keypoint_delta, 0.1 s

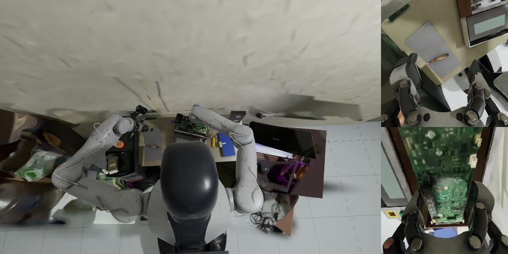R -12 1222 415, -16 99 4, 24 0 97, 74. L -299 1074 349, 35 91 22, 85 -21 -48, 77. Camera 1280, -1 95 31, 100 2 0

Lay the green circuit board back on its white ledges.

R500510500511500539492500460 L500500500504499498496501502
